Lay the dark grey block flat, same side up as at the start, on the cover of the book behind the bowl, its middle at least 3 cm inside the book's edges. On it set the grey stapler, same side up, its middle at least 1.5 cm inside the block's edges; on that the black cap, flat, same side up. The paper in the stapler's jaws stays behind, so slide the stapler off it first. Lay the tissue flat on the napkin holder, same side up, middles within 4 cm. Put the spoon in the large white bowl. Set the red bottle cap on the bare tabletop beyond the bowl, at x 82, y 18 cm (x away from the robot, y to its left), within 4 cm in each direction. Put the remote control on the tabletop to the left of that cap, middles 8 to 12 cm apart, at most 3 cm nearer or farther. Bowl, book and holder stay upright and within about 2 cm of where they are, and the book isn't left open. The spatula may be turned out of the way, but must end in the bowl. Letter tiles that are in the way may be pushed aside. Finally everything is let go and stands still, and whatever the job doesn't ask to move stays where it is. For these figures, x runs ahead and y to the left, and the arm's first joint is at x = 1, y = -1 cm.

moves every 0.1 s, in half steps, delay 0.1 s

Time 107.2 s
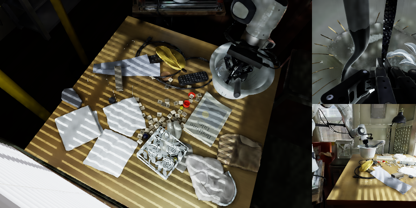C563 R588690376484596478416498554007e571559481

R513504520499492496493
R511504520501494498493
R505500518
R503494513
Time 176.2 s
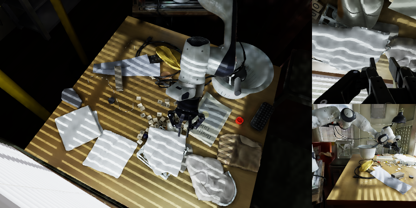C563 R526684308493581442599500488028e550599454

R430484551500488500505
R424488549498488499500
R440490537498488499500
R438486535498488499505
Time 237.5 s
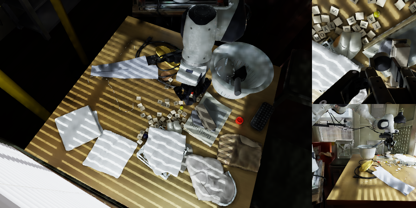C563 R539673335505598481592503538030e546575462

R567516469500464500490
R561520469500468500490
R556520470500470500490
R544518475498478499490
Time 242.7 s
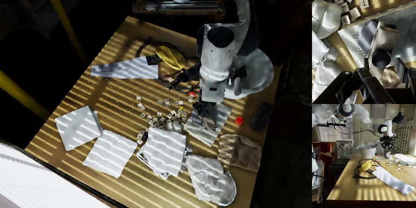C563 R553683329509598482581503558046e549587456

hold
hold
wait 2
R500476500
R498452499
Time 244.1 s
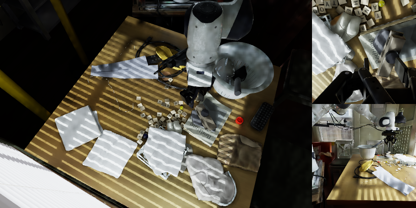C563 R537666333508598481582505557046e544575462

R456478531
R464480525
R471484521
R472484519
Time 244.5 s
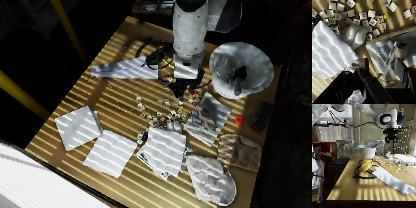C563 R530663337508598481582504557046e541570464

R473486515
R475486514
R480488511
R483490510
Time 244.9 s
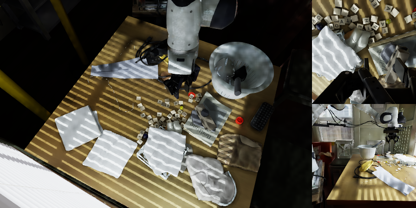C563 R526661338508598481582504557046e540568466

R483490510
R483490510
R485492508
R490494506
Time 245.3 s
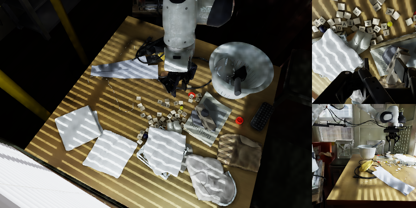C563 R524660339508598481582505557046e539567467

R495496505
R499496504
hold
hold
hold
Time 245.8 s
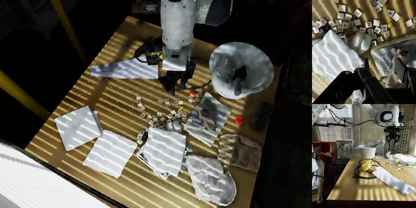C563 R523660340508598481582504558046e539567467

hold
hold
R504500495
R502500494
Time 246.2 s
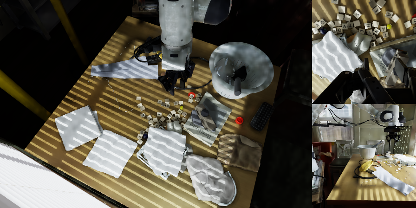C563 R523659340509598482581503558046e538566467

R502500494
R500500494
R499500496
R497500495
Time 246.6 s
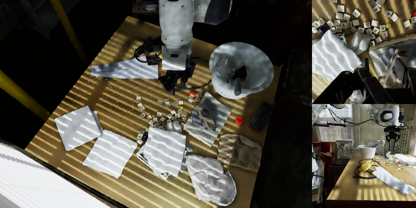C563 R523659340509598482581503558046e538566467

R497502495
R497504495
R499504498
R499506498
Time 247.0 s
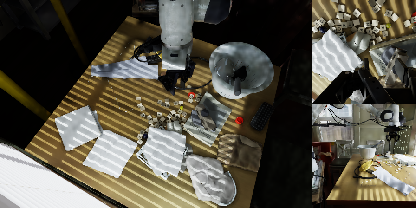C563 R523659340509598482581503558046e538567467

R499506498
R499504496
R499504496
hold
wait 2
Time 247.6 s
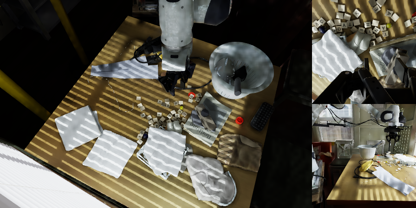C563 R523659340509598482581503558046e538567467

hold
hold
hold
hold
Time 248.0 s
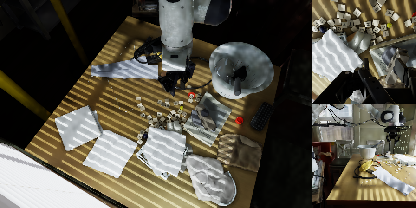C563 R523659340509598482581503558046e538567467

hold
hold
hold
hold
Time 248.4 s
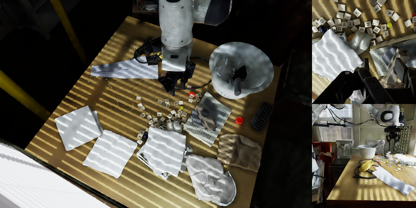C563 R523659340509598482581503558046e538567467

done
